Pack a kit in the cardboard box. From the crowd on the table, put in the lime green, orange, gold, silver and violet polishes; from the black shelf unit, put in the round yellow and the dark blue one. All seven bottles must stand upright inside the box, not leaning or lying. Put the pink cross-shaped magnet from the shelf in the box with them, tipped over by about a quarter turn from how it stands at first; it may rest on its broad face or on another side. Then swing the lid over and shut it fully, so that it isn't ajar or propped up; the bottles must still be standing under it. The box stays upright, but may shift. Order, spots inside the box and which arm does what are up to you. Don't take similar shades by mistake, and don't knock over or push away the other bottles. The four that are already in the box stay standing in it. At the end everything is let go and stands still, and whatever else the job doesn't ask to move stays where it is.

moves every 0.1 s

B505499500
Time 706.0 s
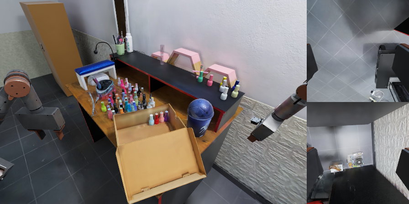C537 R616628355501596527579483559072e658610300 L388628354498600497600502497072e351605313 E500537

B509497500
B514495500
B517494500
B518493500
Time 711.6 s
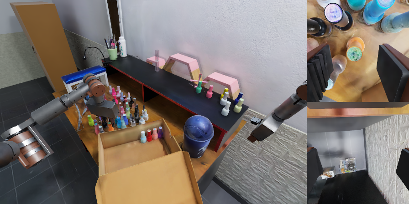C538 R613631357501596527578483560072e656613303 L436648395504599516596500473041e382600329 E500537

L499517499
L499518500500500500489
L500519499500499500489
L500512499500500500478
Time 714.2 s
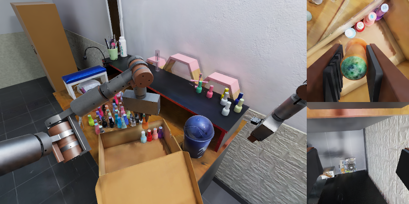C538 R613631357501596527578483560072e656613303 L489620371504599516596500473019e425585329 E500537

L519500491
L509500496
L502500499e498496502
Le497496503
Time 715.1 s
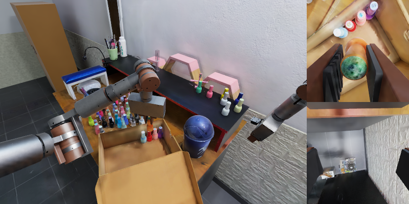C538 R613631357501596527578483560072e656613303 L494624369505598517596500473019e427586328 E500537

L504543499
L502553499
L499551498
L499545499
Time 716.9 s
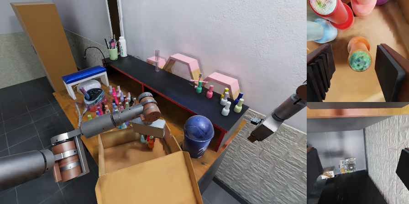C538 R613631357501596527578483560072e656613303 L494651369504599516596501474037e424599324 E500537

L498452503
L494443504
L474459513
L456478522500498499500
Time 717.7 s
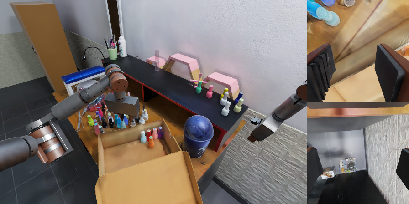C538 R613631357501596527578483560072e656613303 L462632384504598517597500476037e402593332 E500537

L441503527
L441503527500498500500
L440502526500497500500
L441502526
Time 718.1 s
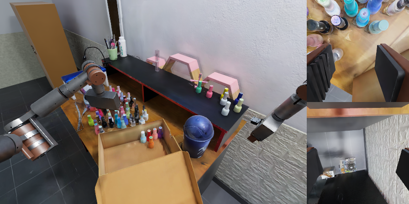C538 R613631357501596527578483560072e656613303 L437633395504598517598500478037e385592332 E500537

L441503526500498500500
L441502526500497500500
L440502527
L441502526500498500500
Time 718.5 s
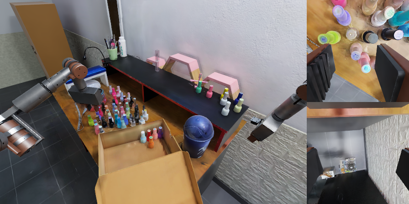C538 R613631357501596527578483560072e656613303 L411634407504598517598500481037e373589331 E500537

L457512519
L472523512
L486524505
L496521501e504512497
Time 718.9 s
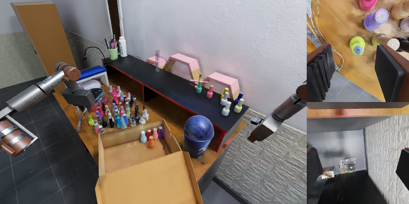C538 R613631357501596527578483560072e656613303 L400642412503598517598500482037e368590330 E500537

L500511500e505508498
L501503499
hold
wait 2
L501503501500499500505
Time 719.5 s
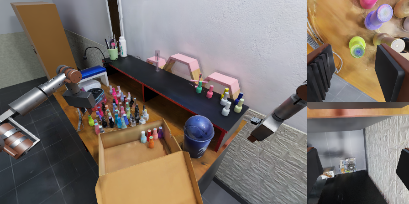C538 R613631357501596527578483560072e656613303 L401645412503598517598500482039e369592330 E500537

L502508502500499500505
L501513501
L500516500
L500518499499500501488
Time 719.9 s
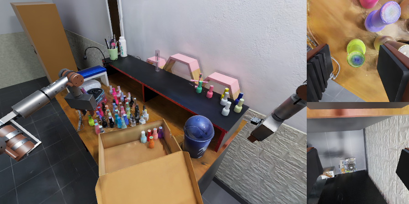C538 R613631357501596527578483560072e656613303 L401650412503598517599500483038e370594329 E500537

L500519499499500501488
L500512499500500500477
L500505499500500500480
L500501500500500500492
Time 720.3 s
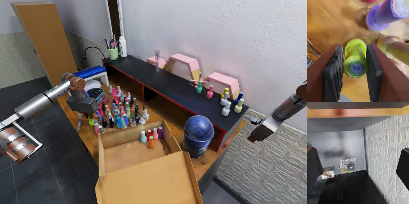C538 R613631357501596527578483560072e656613303 L401654412503598517599500483019e371596329 E500537

L500500500500500500492
L500500500500500500493
hold
L500485500
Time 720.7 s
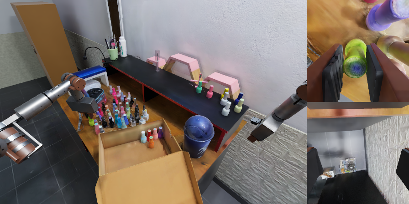C538 R613631357501596527578483560072e656613303 L401654412503599517598500483019e371595329 E500537

L500469500
L501452502
L500442501
L506439499
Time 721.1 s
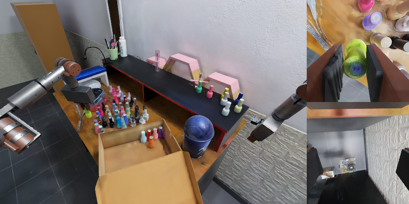C538 R613631357501596527578483560072e656613303 L401633411502599516598501482019e371586332 E500537

L513440495
L530456486
L545473478
L552489473
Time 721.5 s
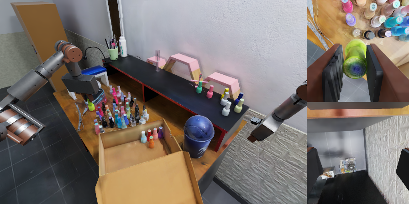C538 R613631357501596527578483560072e656613303 L416617404503599517599500483019e377582334 E500537

L554499471e532520499
L555502470e536520498
L556502471
L555501471
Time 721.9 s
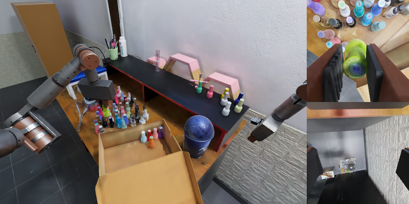C538 R613631357501596527578483560072e656613303 L439617391503599517599500483019e391588334 E500537

L555501470
L555501470
L556501470
L556501469
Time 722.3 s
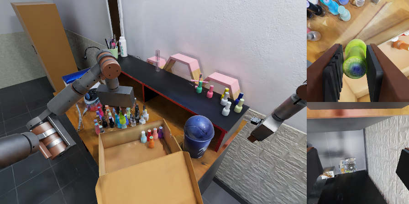C538 R613631357501596527578483560072e656613303 L463618378503599517599500483019e408590332 E500537

L555501470
L555501470
L555501469
L550500472
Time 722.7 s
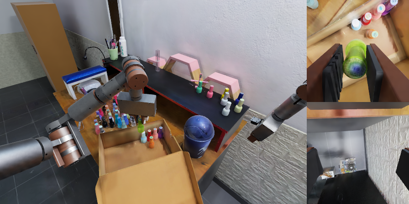C538 R613631357501596527578483560072e656613303 L486619365502599517599500483019e425589327 E500537

L545500475e527487493
L531500483e515486498
L518499490
L509499495
